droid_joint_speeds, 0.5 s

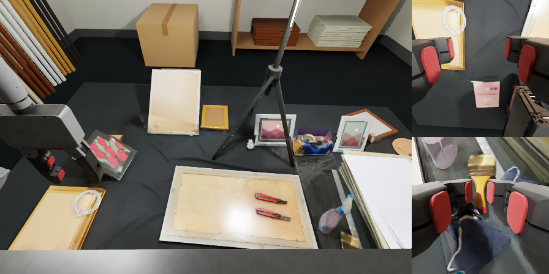R joints 49 -65 54 78 -80 -50 -45, 279 -592 36, 61 -35 -71, -49 -87 0, 38. L joints -143 -69 125 -104 -58 133 -55, 481 430 379, -4 2 -100, -2 -100 -2, 106. Torso joints 39. Base. Camera 137 1 964, 67 -1 -74, 0 -100 0

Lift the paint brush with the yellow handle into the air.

[0.04, 0.00, 0.00, -0.04, 0.01, 0.02, 0.01, 0.53, 0.00, 0.00, 0.00, 0.00, 0.00, 0.00, 0.00, 0.00, 0.000, 0.000, 0.000, 0.000]
